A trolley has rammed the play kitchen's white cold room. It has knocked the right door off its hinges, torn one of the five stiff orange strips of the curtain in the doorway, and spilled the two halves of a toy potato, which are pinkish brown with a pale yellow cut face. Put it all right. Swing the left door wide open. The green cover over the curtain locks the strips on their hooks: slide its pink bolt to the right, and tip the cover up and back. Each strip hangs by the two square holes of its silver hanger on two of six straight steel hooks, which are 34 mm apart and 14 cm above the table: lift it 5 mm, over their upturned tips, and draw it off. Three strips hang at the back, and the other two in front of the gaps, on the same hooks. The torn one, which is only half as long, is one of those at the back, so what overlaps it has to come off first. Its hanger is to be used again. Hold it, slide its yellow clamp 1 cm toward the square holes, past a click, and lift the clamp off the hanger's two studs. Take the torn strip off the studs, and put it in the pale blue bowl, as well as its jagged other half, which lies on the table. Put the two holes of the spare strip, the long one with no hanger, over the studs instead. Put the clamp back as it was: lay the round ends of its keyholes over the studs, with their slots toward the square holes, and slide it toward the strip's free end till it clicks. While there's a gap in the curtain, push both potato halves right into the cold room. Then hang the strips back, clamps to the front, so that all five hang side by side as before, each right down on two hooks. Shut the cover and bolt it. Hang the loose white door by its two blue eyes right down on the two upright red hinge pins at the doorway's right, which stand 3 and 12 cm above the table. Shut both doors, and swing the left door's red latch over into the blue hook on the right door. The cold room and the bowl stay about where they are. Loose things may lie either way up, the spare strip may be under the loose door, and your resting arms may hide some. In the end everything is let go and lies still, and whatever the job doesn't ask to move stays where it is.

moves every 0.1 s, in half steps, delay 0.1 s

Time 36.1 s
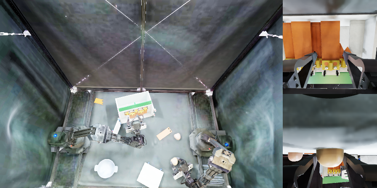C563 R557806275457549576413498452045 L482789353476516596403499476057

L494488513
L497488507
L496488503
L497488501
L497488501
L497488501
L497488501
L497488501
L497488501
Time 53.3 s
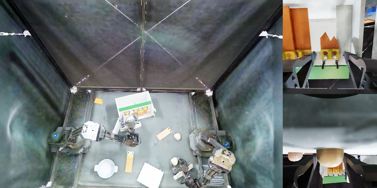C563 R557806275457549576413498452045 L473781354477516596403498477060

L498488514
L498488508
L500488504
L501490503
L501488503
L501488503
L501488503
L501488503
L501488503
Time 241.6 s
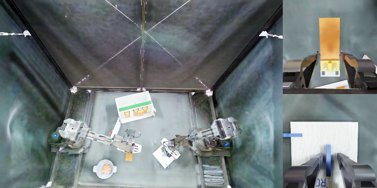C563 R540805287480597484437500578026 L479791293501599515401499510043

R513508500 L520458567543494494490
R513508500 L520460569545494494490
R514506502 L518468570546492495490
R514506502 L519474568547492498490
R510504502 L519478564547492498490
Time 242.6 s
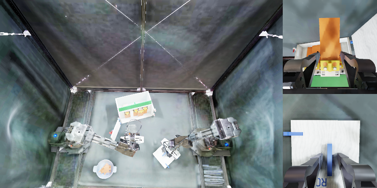C563 R541806287481597484437500577026 L482782322496568573400498497043

R506504501 L516486560548492501490
R508504502 L515490562548490501490
R508504502 L516492565548490501490
R506502501 L514494564548492501490
R506502501 L511498561541492502490
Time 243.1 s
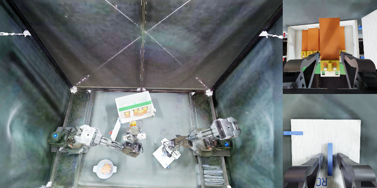C563 R542806287481597484437500577026 L484781334491539591400499490043

R504502500 L508502553530492501490
R504502500 L506502545524492500490
R504502500 L504500537519494498490
R504502500 L504500529512496499490
R504502500 L502502523505494498490
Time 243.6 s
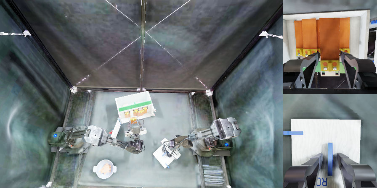C563 R542806287481597484437500577026 L484783343486521597401500486043

R504502500 L501502521504494497490
L501502521504494497490
L500502520
L500502520503496499490
L501500516
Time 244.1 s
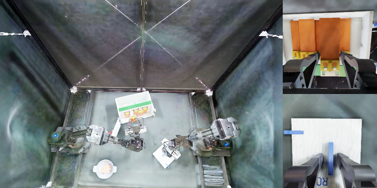C563 R542806287482597485437500577026 L484785347483520597402500483043

L503498512
L502496510
L504496506
L504496506
L504496506
L504494506
L503494508
L504494506
L504494506
L504494506
L504494506
L504494506
L502496505
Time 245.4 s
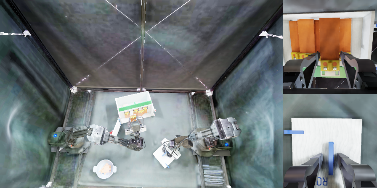C563 R542806287482597485437500577026 L484785348482519597402500482043

L503498504
hold
hold
hold
hold
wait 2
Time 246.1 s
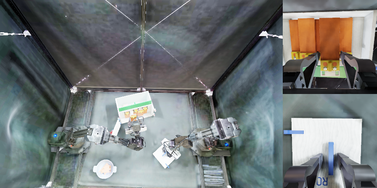C563 R542806287482597485437500577026 L484785348482519597402500482043

hold
R500500500500498500473 L497500505500498500490
R500500500500500500473 L495502511500496500490
R500500500500500500487 L493504514500494500490
R499500502500500500493 L494504513
R500500500500500500493 L497502505
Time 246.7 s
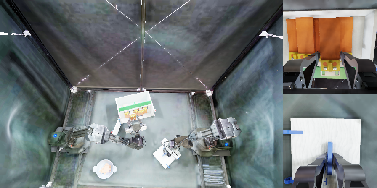C563 R542806287482597484436500577008 L483785350480518596402500480043

R500500500500500500493
hold
L499504497
L499504497
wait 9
L497500505500498500490
L494500513
L495500511
L493498514500496500490
L491498520500494500490
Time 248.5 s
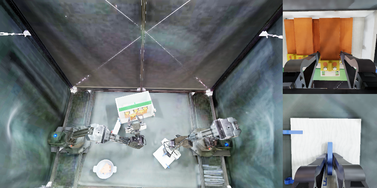C563 R542806287482597484436500577008 L483786351479519596402501478043

L491498518
L494498513
L495498506
L496498503
L496498503
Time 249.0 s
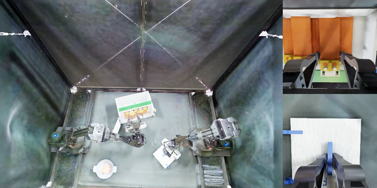C563 R542806287482597484436500577008 L482786353477519595403501476043

L496498503
L496498503
L496498503
L498498504
L498498504
L498498504
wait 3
L497500505
L498502510500502500490
L498508508
L498510508
L498506504
L499504502
hold
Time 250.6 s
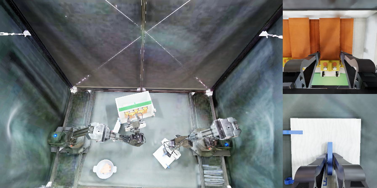C563 R542806287482597484436500577008 L481787354477519595403501476043

hold
L499502502500500500516
L499502502500500500516
L502502501500500500512
hold
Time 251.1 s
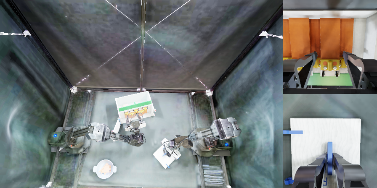C563 R542806287482597484436500577008 L481787355477519595403501476057

hold
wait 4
R498470504503498499493 L502500496
R496440509507494499493 L503498493500504500500
R487416509510494502493 L505498489
R482438505507496503493 L502500490
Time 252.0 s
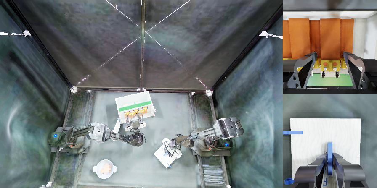C563 R544801288484598487435500576008 L481787355477519595403501477057

R478446514514490504493 L510492465
R474446523522482504493 L516484437497504501500
R474448523522484504493 L517484431497506501500
R470446526527480504493 L520470425488516507500
R468442531531476504493 L521454426479524512500
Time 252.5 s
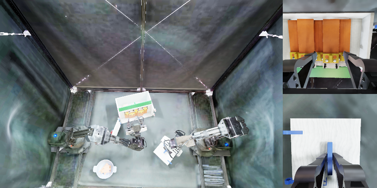C563 R542791292485599498427491568008 L484786346480520596402500480057

R466442535534474503493 L523436431474532512500
R465442537536474504493 L522430435471534511500
R464446538539472503493 L515436450470534512500
R464450538539470503493 L511442459470534512500
R465456537537470502493 L508446468472534513500
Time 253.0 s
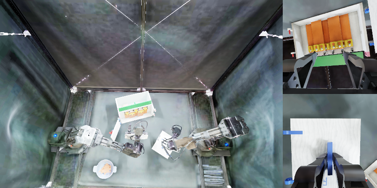C563 R537782299484596521416476548008 L488775333498537593401486504057

R465460537537472502493 L507450475472534513500
R464462538539472503493 L504452482471536515500
R466462539539472503493 L502454486470536512500
R464464538539470503493 L503458495470534512500
R464468538539470501493 L501460503470532512500
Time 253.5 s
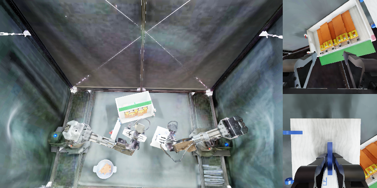C563 R532775308478588543408467521008 L490765329515556581409476533057

R464470538539470503493 L499464513470532512500
R464472538539470503493 L497466516470532512500
R467478537539470501493 L495468520470532512500
R471484537540472499493 L496470522470532512500
R471488537540470499493 L495470529471532511500
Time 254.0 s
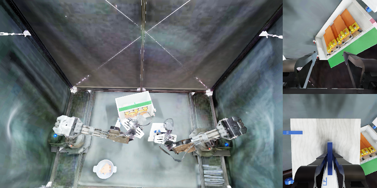C563 R527771316468573560406466491008 L489759332523575562424474560057

R473488538540470499493 L496470531472532509500
R471492539540470499493 L496470538470530508500
R472494540540470499493 L496470542470530508500
R473498543540472499493 L493472552470530508500
R473500543539472501493 L492474558470530508500
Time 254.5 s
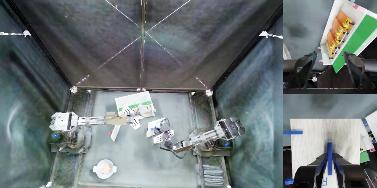C563 R521770323453555569412474461008 L487756342524589538446480581057

R474504541538474500493 L491480566472530509500
R475508539538474500493 L491488571472528509500
R480506528526482501493 L495496548480518506500
R480508528526482501493 L497496549480518506500
R482512529527480499493 L499498550480524506500
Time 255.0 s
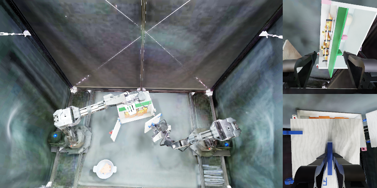C563 R517772330441537571420487441008 L482754356520597516464492593057

R484512530525482498493 L496498551481520507500
R483514532520486500493 L496496536488508501500
R483516532517488501493 L506496510495504497500
R486516533514492502493 L513494495497504496500
R490512531511494501493 L512496493497504496500
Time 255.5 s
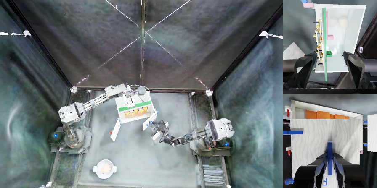C563 R514777336433528569428497431008 L480754365516599506473499596057

R491508524506496501493 L512494493498504495500
R492504521 L512496493500504496500
R493506519 L512496493
R495506520 L511496494
R495504520 L512496493
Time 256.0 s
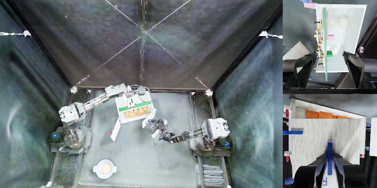C563 R512780340431526568430500429008 L480754364516599505473499596057

R493502519 L512496493
R495500515 L512496493
R495496511 L512496493
R495492506 L512496493
R496492505 L510496494
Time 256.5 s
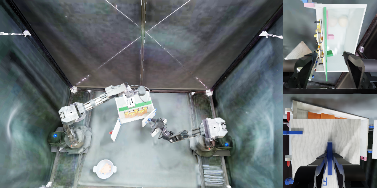C563 R512781342431526568430501429008 L480754364516599505473499596057

R496492505 L506496496
R496492505 L503498499
R496492505
R496492505
R496492505
R496492505
R496492505
R496492505
R496492505
R496492505
R496492505 L500500500500500500460
R496492505 L500500500500500500460
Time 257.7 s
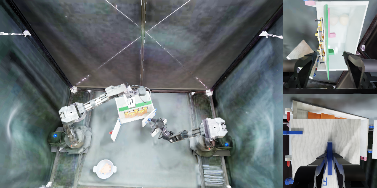C563 R512781342431526568430501429008 L481753364518598505475500597057

R496492505 L500500500500500500472
R495492506 L500500500500500500491
R496494505
R496494503
R496494500
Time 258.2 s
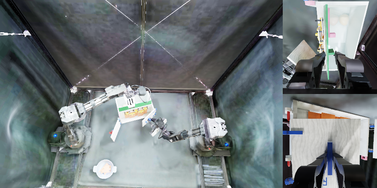C563 R512781343431526568430500429008 L481753364518598505475500597017

R496496500
R496496500 L500516500
R496496500 L502532501
R496494500 L498546499
R496494500 L496550498
R496494500 L499540484
R497494501 L502528472
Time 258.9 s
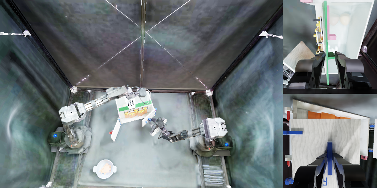C563 R512781343431525568429500429008 L482760364518598505475500597017

R497494501 L504516458
R497496501 L505506452
R497496501 L502498468
R497496501 L500496471
R497496501 L498498475
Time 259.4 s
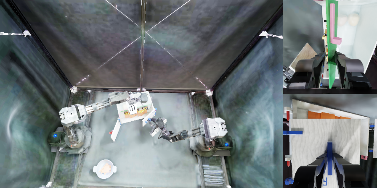C563 R512781343431525568429500429008 L485764356518598504476500597017

R497496501 L498500475
L497498479
L497498483
L495500487
L496500485
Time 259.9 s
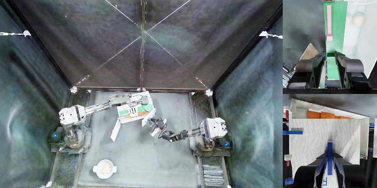C563 R512781343431525568429500429008 L486765353518598504476500597017

L497500483
L498502481
L495500487
L493496492
L493492497
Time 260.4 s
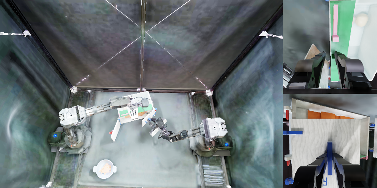C563 R512781343431525568429500429008 L486767350518598504476500597017

L492494498
L492494498
L494492499
L492492498
L492492498
L492492498
L492492498
L492492498
L495496497
L496498498
hold
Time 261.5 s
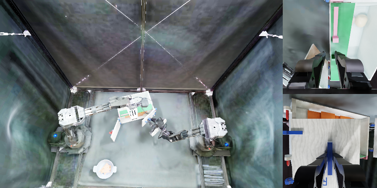C563 R512781343431525568429500429008 L486766350518598505475500597017

hold
L494508499
L487516499
L483516499
L480510500
L479504497
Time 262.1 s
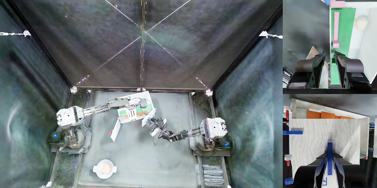C563 R512781343431525568429500429008 L483768349518598505475500597017

L481502498
L483502499
L483502499
L483502499
L485502499
